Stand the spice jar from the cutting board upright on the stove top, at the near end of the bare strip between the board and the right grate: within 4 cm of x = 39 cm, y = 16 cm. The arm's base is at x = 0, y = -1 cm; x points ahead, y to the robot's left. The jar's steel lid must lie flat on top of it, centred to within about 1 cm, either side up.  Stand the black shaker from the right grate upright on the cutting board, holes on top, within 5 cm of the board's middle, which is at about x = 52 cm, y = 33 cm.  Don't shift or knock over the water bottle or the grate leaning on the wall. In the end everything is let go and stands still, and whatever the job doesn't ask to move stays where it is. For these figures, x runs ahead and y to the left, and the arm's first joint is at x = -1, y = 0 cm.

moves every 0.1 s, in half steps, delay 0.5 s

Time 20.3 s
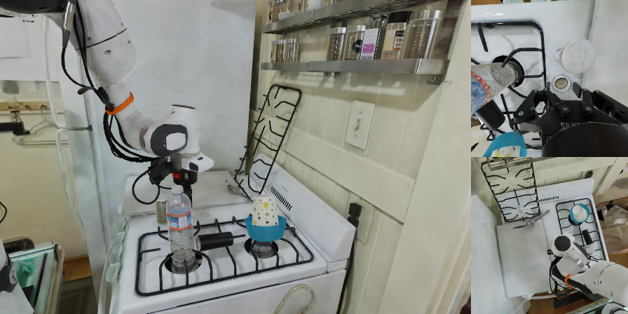C519 R468618430500600499473501596060e413472364

R500512504502502500460
R498512504500502502460
R498510502500500502460
R498508500500500502460
R498508500500500502460
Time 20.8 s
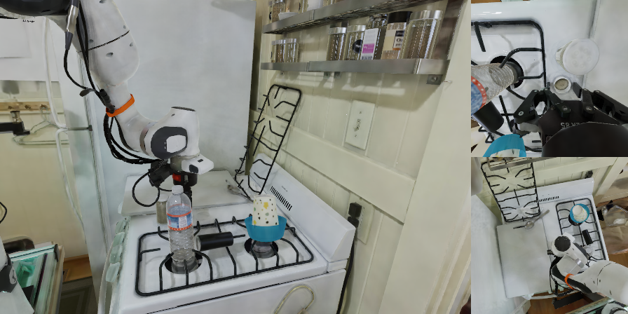C519 R468619430500600499473501596059e414473365

R498508500500500502460
R498508500
R498508502
R498508500
R498508500
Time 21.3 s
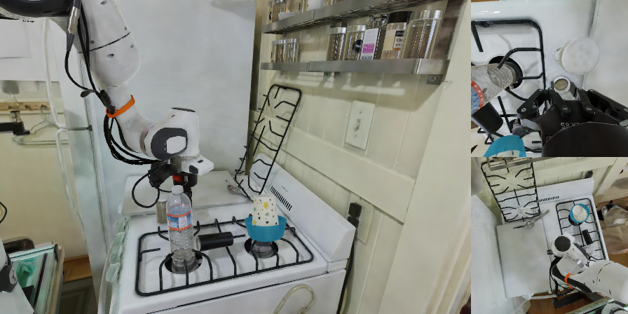C519 R468619430500600500474500597043e414473364

R498508502
R498508500
R498508500
R498508500
R498508500
R498508502
R498508502
R498508500
R498508502
R498508502
R498508500
R498508500
R498508502
R496484500
R494458499
R492414499
R488370499500502502490
R477332493
R477356489
R466352482
R443392473500500500490
R425420467
R416446464
R426460465
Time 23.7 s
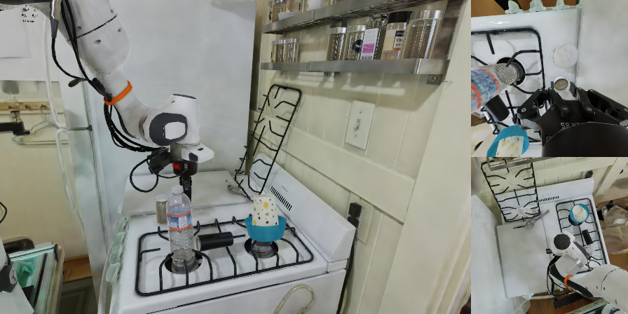C519 R467605432500600500477500597043e406469360

R439480469
R453492472
R460500477
R468502484
R477494489
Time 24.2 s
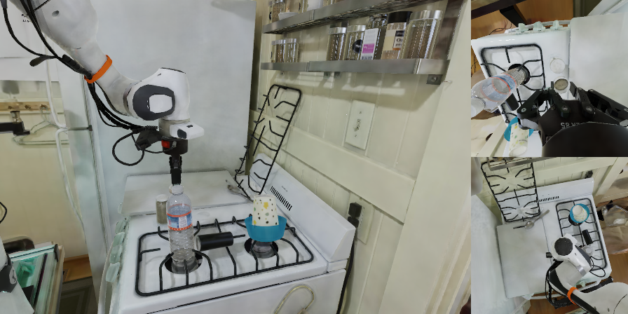C519 R459594430500600500477500597043e393465354

R483494494
R487496494
R488496497
R488498497
R490502499
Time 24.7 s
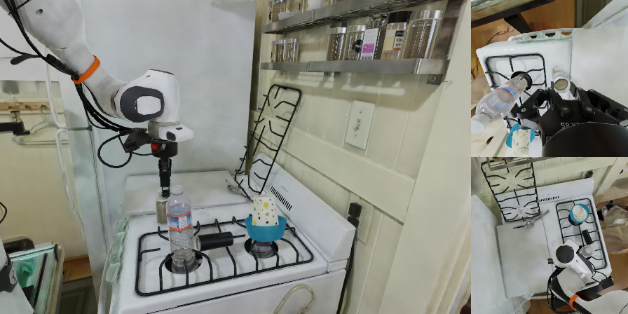C519 R453596427499600499476501597043e389465351

R492500501
R492496501
R490496499
R490496499
R490496499
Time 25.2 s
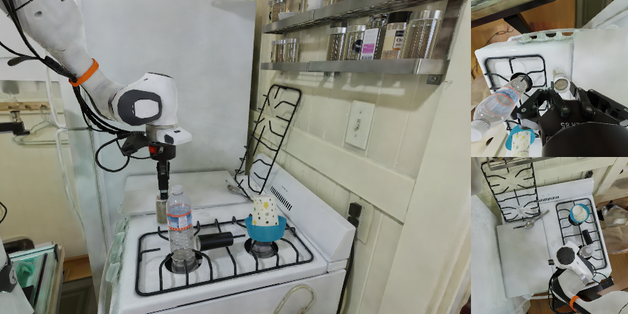C519 R452597426499600499476501597043e389465351

R490496499
R490496499
R492496497
R495496493
R499496492
R501498494
R502498496
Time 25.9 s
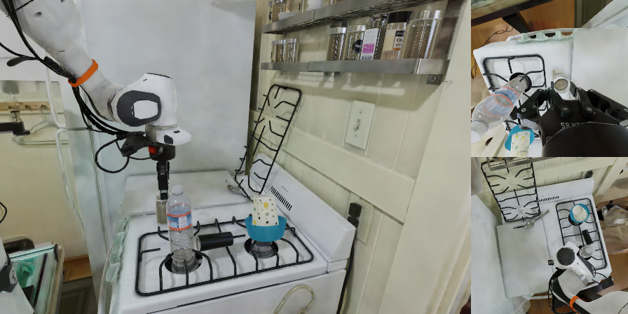C519 R452597427499600500476500597043e389465351

R504498498
R504498498
R504498500
hold
hold
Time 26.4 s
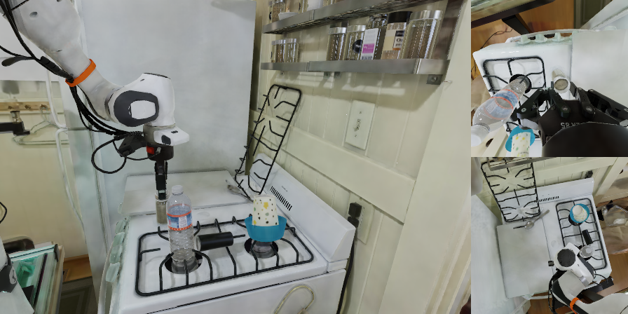C519 R450597426500600500477500597043e388464351

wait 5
R502498500500500500519
R502498500500500500519
R502498500500502500519
R502498502500500500512
hold
hold
hold
hold
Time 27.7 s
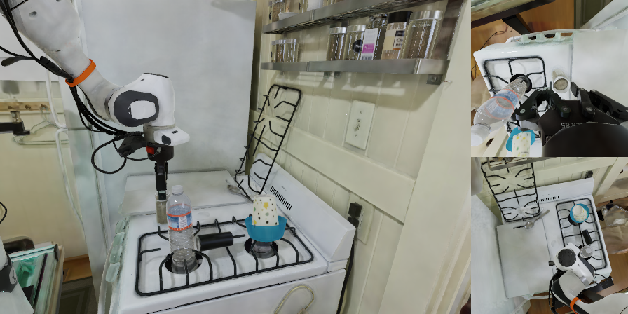C519 R451597426500600500477500597054e388464351

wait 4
R504476498
R510454499
R535440496504500500500
R557438493506500501500
R572442488510500501500
R580452487512500503500
R582458491511500505500
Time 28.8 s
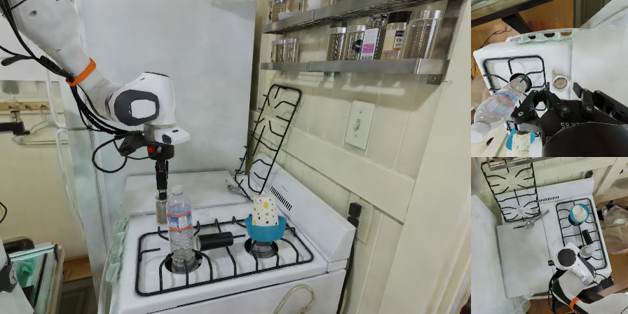C519 R451596427500600501477499597062e387464351

R581462493511500505500
R559476499507500505500
R559488495511498505500
R564496487515498506500
R577496479519498506500
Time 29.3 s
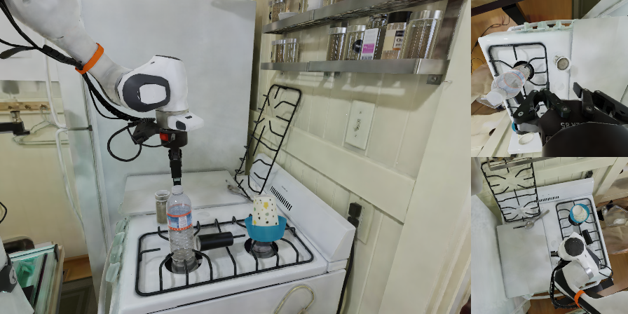C519 R466584425502600507476494597062e387464348

R562500483516498504500
R558514473520498502500
R551528464524498501500
R554538448528498499500
R542536455522498499500
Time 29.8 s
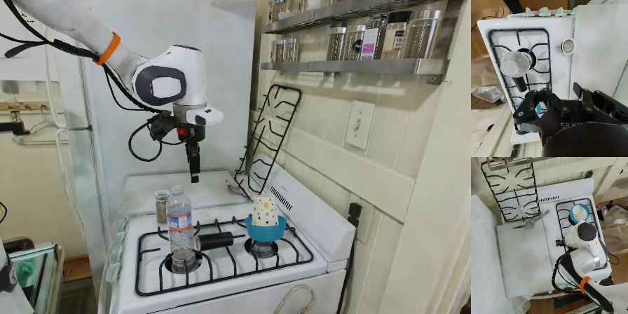C519 R478579422502599515476486596062e390464348

R531546445520498498500
R521552444523498497500
R518560434527500497500
R515552443518500498500
R515554439519500496500
